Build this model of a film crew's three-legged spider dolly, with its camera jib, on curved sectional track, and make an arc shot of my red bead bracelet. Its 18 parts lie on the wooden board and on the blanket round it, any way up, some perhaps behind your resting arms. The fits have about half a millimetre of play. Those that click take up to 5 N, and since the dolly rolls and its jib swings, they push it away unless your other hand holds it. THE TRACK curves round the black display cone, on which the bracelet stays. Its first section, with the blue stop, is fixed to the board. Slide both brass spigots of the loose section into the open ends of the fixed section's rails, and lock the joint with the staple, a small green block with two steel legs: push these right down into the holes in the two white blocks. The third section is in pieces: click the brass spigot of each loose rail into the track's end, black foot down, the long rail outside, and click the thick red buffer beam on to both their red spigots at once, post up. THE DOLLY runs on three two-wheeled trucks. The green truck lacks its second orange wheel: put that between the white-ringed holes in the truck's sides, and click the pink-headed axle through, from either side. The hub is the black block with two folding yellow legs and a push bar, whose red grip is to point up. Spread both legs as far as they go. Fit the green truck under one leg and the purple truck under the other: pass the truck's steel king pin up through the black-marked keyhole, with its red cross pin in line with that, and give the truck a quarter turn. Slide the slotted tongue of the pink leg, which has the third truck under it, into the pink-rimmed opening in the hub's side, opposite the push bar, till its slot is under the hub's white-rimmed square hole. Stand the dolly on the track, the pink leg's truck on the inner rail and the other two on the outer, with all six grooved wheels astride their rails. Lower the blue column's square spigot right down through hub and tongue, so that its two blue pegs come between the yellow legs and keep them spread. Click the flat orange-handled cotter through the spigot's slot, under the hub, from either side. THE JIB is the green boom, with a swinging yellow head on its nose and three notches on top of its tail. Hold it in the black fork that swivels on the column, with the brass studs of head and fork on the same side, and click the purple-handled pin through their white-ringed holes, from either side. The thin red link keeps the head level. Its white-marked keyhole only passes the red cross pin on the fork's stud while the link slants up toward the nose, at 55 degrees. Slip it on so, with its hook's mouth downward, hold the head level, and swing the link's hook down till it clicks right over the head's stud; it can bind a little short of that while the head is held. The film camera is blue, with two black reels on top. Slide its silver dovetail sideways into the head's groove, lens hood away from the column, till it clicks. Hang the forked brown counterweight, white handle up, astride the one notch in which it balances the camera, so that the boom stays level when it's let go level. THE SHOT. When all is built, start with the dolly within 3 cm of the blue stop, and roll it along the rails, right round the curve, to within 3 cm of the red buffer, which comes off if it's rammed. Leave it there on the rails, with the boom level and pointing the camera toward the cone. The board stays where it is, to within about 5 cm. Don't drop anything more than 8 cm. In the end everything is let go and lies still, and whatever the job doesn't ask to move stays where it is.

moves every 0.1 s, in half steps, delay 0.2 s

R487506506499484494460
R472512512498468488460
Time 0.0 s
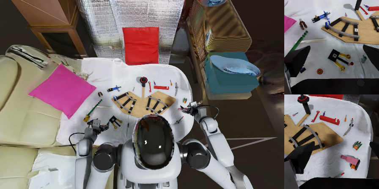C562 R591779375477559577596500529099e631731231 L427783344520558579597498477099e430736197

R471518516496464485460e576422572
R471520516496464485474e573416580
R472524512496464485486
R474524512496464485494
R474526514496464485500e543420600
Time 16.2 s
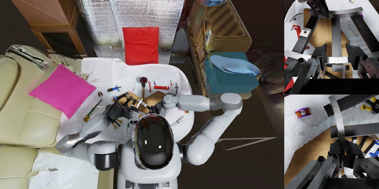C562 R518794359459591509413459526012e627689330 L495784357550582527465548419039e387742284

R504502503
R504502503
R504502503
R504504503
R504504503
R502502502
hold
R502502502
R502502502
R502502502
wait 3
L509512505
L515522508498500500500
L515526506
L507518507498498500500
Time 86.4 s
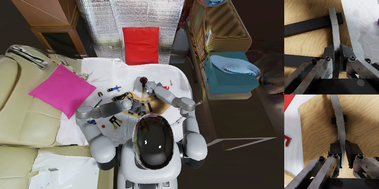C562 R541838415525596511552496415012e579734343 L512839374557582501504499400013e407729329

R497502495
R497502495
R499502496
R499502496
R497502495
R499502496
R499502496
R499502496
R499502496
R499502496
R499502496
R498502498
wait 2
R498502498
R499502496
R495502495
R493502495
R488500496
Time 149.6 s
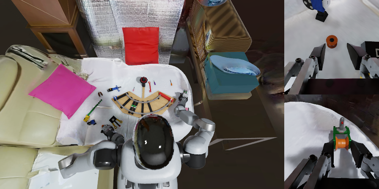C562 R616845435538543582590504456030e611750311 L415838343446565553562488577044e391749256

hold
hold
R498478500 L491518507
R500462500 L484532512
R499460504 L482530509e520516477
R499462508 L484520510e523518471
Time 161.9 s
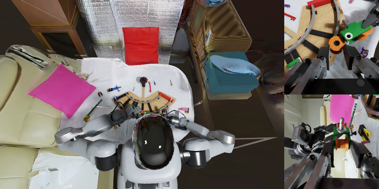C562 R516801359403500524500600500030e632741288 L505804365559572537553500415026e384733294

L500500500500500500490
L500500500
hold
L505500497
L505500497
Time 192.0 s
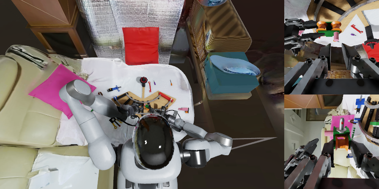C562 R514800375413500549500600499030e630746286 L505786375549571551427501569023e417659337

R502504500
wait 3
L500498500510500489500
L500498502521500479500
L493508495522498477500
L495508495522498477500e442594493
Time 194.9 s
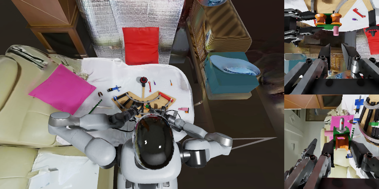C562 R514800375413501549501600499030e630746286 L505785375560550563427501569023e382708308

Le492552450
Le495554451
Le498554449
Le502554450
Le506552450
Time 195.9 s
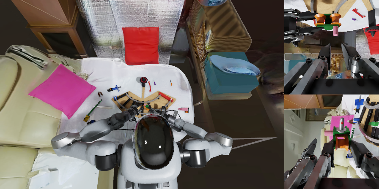C562 R514800375413501549501600499030e630746286 L505785375560550563427500569023e383735283

Le525550453
Le529548454
Le533548455
Le535546455
Le539544457
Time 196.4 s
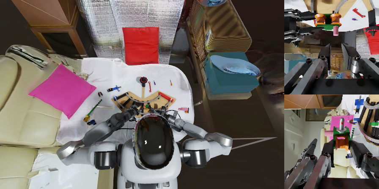C562 R514800375413501549501600499030e630746286 L505785375560550563427500569023e390748271

Le541544458
Le545542460
Le547540461
Le550538463
Le552536464
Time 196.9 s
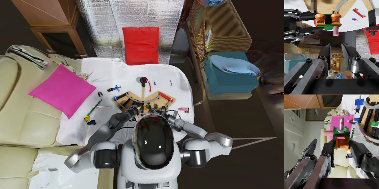C562 R514800375413501549501600499030e630746286 L505785375560550563427500569023e400759261

Le554534466
Le558532468
hold
hold
hold
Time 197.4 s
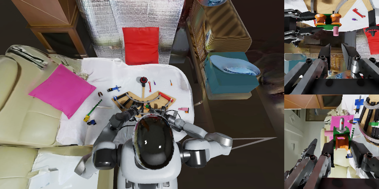C562 R514800375413501549501600499030e630746286 L505785375560550563427501569023e412766254

hold
hold
L522478477492508487521
L540456452484516475521
L547442445482518471515e471484516
L547442445480520473500e464480523
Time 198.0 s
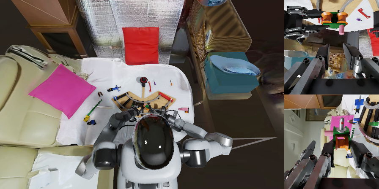C562 R514800375413501549501600499030e630746286 L509782370568548556432512572040e412767254

L542446448482520475500
L547442447482518471500
L547444447482518471500e475484520
L545446444482520473500e469482528
L545448446482520475500
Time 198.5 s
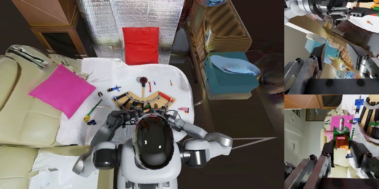C562 R514800375413501549501600499030e630746286 L523766353589534532455545577044e408764257

L547446445480518473500
L547446445480518473500e493498519
L547448443480520473500e490496523
L545450446480518473500
L545448444480518473500
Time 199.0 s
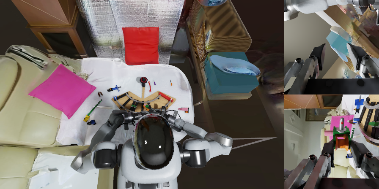C562 R514800375413501549501600499030e630746286 L533753340598516513480565573044e406763262

L536448453478518470500e501502522
L524448465478516472500e487492530
L497456493475512476500
L478450509474510472500
L470454524474508474500e480484525
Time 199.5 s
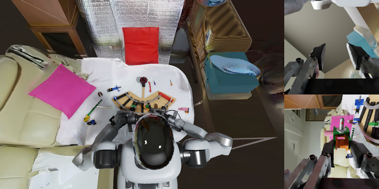C562 R514800375413501549501600499030e630746286 L539737330599488497512582557044e406764267

L470454524474508474500e471478532
L470456522473508476500
L471456520471508475500
L470452522474508474500e484486522
L470452522474508474500e477480529
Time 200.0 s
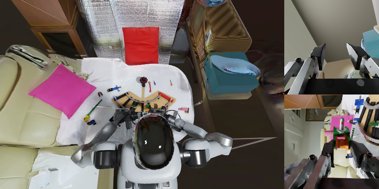C562 R514800375413501549501600499030e630746286 L532725335594465495534587536044e403762271

L470456522473510476500
L471454520474510474500
L471452520474508472500e487486520
L471450518472508473500e478478527
L473454518473510476500
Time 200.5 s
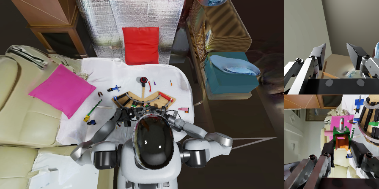C562 R514800375413501549501600499030e630746286 L524712340581441500559580511044e402760274

L473450516474510474500
L471448516474508472500e486484522
L472450514474508474500e480476527
L474450514473510476500
L472448514474510474500
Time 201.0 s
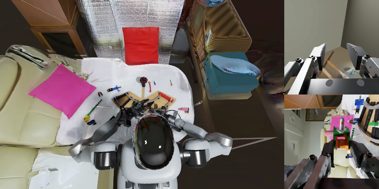C562 R514800375413501549501600499030e630746286 L516699346565425512576563487044e399757279

L472450514476510472500
L472452514474510472500e493488521
L470484522471504475500e488486512
L469512528471500481500
L470542536468498485500
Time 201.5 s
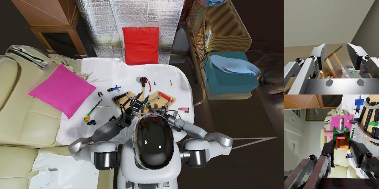C562 R514800375413501549501600499030e630746286 L506689353544416531588535468044e398756280

L472554534472496488500
L479550529477496490500
L479550531475496490500
L474556536471494489500e495496493
L477552531475494490500e494494497
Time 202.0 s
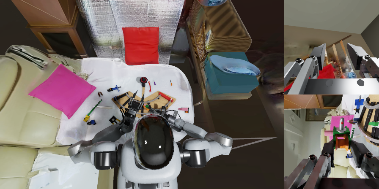C562 R514800375413501549501600499030e630746286 L500700360534420550592518465044e397756276

L477550529477496490500
L474554534475496490500
L479550529477496492500
L477550531477494490500
L475552533475494490500
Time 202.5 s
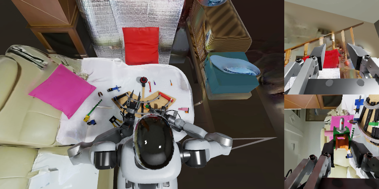C562 R514800375413501549501600499030e630746286 L493713369525431568595502467044e397756274

L480550527477496490500
L490528515486498496500
L492522513488498496500
L490524515489498494500
L490524513489498494500
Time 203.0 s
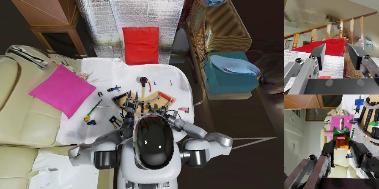C562 R514800375413501549501600499030e630746286 L488723375517441579595490472044e397757272

L492522511490498496500
L493516509492500499500
L495514507494500497500
L497510506494500497500
L497512506494500497500
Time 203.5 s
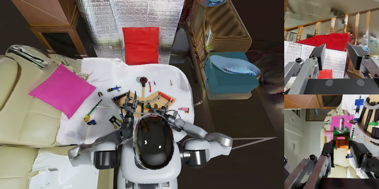C562 R514800375413501549501600499030e630746286 L486727378514447583595485474044e397756272

L497510506494500499500
L495512505494498499500
L498506502
hold
hold
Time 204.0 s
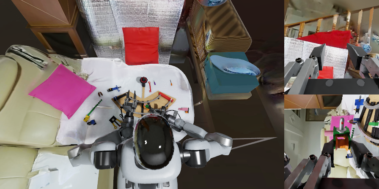C562 R514800375413501549501600499030e630746286 L485729379513450586595483476044e397756272

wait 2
L489526517489498494500
L477550531477496490500
L477546529477496490500
L475544531479496491500
L470546534477494490500
L473540530479494493500e503504492
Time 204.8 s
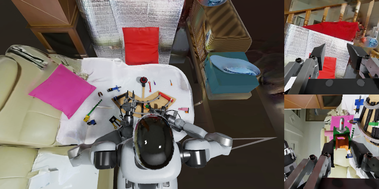C562 R514800375413501549501600499030e630746286 L480742386506467594594470484044e398757272

L475540531479494491500e505506493
L473550532476494488500
L475542531479496491500
L475538533481496491500
L470546536477494490500e504504503
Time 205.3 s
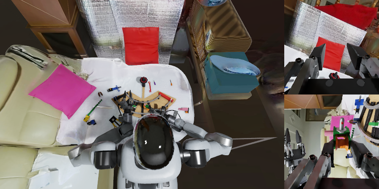C562 R514800375413501549501600499030e630746286 L474754393500486599591460495044e398757272

L473540532479494493500e506506501
L473546520477494492500
L472558512473492492500
L474542508481494493500
L479538491483494495500
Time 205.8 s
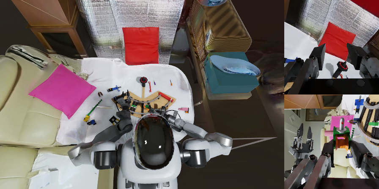C562 R514800375413501549501600499030e630746286 L467769399493512599587452512044e398757273

L476548474478492499500
L477554464476490498500
L478552462478490499500
L480554460478492499500
L478556460476492498500
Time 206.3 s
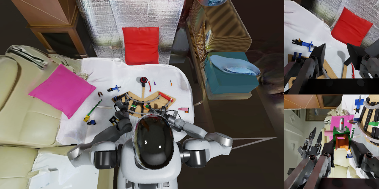C562 R514800375413501549501600499030e630746286 L461781392487530595585454526044e398757271

L483532477486494500500e505506479
L485530477486494500500e510508477
L483546467480492497500
L478554462478492499500
L485532477486496500500
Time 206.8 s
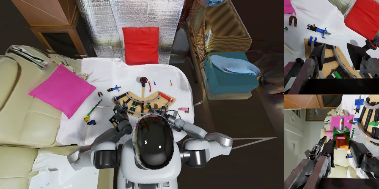C562 R514800375413501549501600499030e630746286 L457795383481549585581459541044e399758266

L483534477486494500500e509508479
L477548468480492499500e514512474
L476560458476490498500
L481534477486492500500
L485534477486494498500
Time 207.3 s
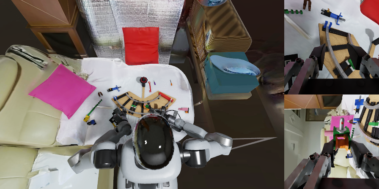C562 R514800375413501549501600499030e630746286 L452806374477562575578466552044e401760262

L479548468480492499500
L474558462476490500500e520514475
L483536477486494500500e524516475
L484538475486494498500
L477550466480492499500
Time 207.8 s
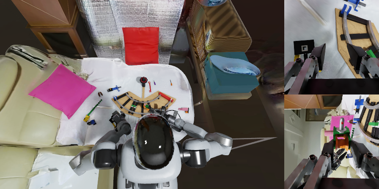C562 R514800375413501549501600499030e630746286 L449816367474573564575474561044e403761259

L475554464478490501500
L483536477486494500500e521514485
L484528483488496500500e523514481
L485530479488494498500
L485528481488494498500
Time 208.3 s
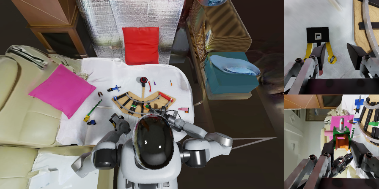C562 R514800375413501549501600499030e630746286 L445827360472582550571483568044e407764257

L488524486490496500500
L489518490494496501500
L491514493496498501500e518510489
L493510495496498499500e520510487
L495512493496498499500
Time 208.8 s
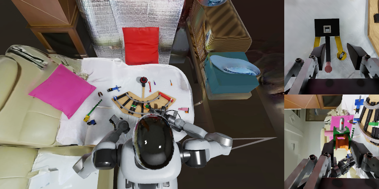C562 R514800375413501549501600499030e630746286 L443832356471586543569488571044e409765255

L493510495496498499500
L493512493496498499500
L493510495496498501500
L494506497e515508494
Le513508492
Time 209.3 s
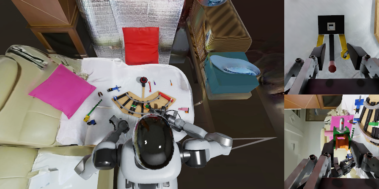C562 R514800375413501549501600499030e630746286 L442835354470587539568491573044e411766253

hold
hold
hold
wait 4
L500520498509498507485
L500538498516496515485
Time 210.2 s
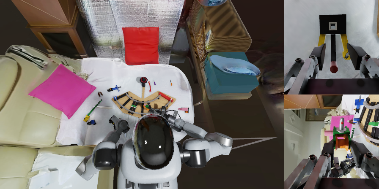C562 R514800375413501549501600499030e630746286 L442835354470587538568491573044e414767252

L509550483510498514488
L499538494507498509500e538514478
L496530501503498505500e536514477
L494524499501498504500
L492518501
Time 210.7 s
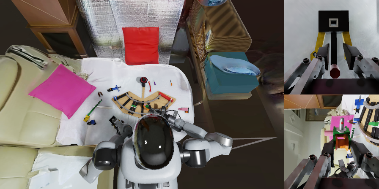C562 R514800375413501549501600499030e630746286 L442843355461580547567490574029e419769248

L496516501502500502500
L497512504e522506487
L499510504e526508486
L496510501
L493508505
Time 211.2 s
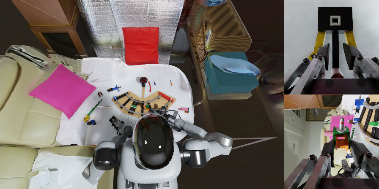C562 R514800375413501549501600499030e630746286 L441847355460578547567490573029e423771247

L495506503502498500471
L498502502502498500471
L498502498500500500482
L500502498498500500489
L500502498498500500489
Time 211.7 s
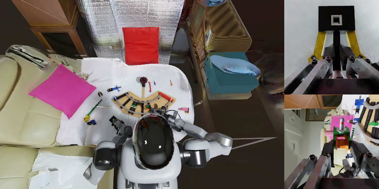C562 R514800375413501549501600499030e630746286 L440847356459578548567490574012e424771246

L500502498500500500489
hold
hold
hold
hold
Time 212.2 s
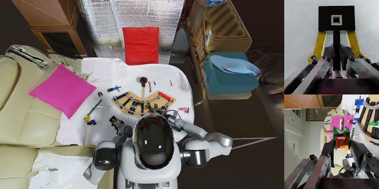C562 R514800375413501549501600499030e630746286 L440847356459578548567490574012e425771246

L497478506
L494456513
L490438523
L489432529e521508497
L495456521e523508493
L501482508
L498494502
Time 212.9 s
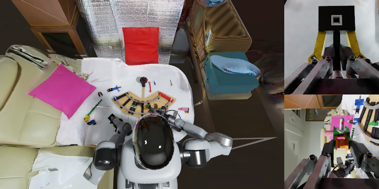C562 R514800375413501549501600499030e630746286 L438837359459578548567490574012e425772246

L497494504
L499494506
L499494504
L497494504
L497494504
L499494506
L499492506
L497492506
L499494506
L499492506
L499492506
L499492506
L499492506
L499492506
L497494506
L497496504
hold
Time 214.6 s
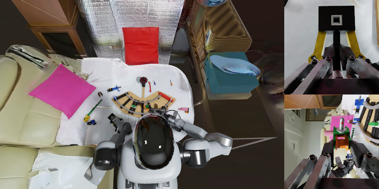C562 R514800375413501549501600499030e630745286 L438837359459578548567490574012e425772246

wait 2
R513504494513494494490 L521486507498516502490
R524508486528490490490 L542472515497532504490
R534514487532490487490 L558464519498540502490
R533516485531488485490 L558464517498540502490e486494498
R528514488531488485490 L556464517498540502490e488494498
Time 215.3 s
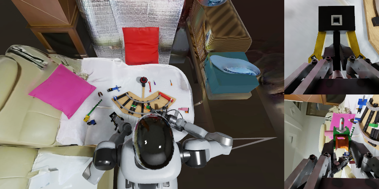C562 R518801371409499542507598518030e630745287 L446832362469578554582493557012e421770247

R524516492530488486490 L555470513498538502490
R513520492530488486490 L552474514498538502490
R507520495532488487490 L556476517498540502490
R505518497532488487490 L554476516498540502490
R505520497530488486490e487512508 L554478515498538502490e440474562
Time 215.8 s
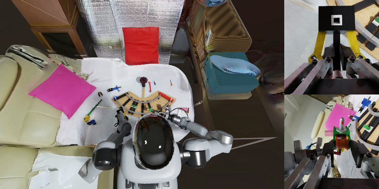C562 R522805368405499532515588545030e630744289 L459825365486579559596496528012e415767251

R505520495530488486490e487512506 L554478515498538502490e436468571
R504518499532490489490 L554476516497540504490
R502520498532488487490 L556478517497540504490
R496520499530488486490 L554482516498540502490e461470569
R492522501530488486490 L550486514496540501490e455460580
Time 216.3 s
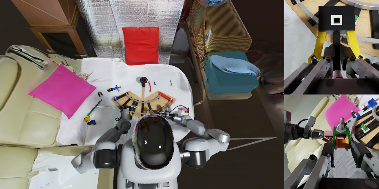C562 R523811366402504521518567572030e627746293 L474820369508581558599499489012e402760268

R490524498532488487490 L546486515497538506490
R490524498532488487490 L552488516497538504490
R490524498530488486490 L552490516497540504490e463428610
R486524502530488486490 L544490517497538504490e469420611
R483524503532488487490 L544488519497538504490
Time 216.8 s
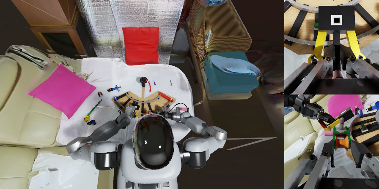C562 R521817365401511513516544588030e624747297 L487816372524583550591500458012e395749287

R477526507532488487490 L546492519497538506490
R470528508530488486490 L546496519497538506490e505428596
R479516505517492493490e481514505 L526498514500522502490
R481514505515494494490e481516503 L520502513500518502490
R481520507519494493490 L527506508497524504490e513464549
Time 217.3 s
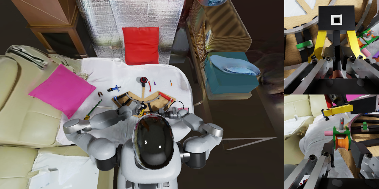C562 R515823366402520506510518598030e620749302 L498814376536585539573501432012e392733310

R476516508519492493490 L530502513498522502490e518458555
R485508506511496496490 L512500514500512502490
R493500505506498499490 L509504509500510502490
R494498501506498499490 L516502504500512502490
R492496501505498497490e497508491 L517502507500512500490e514460539
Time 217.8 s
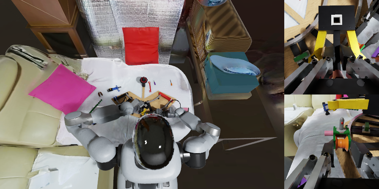C562 R512826367403524504506505600030e617751303 L504814377540586531560500420012e395724320

R492492501504498499490e498508490 L513502506500510500490e514452541
R491490503 L507502509500508502490
R492492501504498501490 L511502506498508502490
R492494499504498499490 L513502506498508502490e515466531
R494494501 L507500507500506500490e515458531
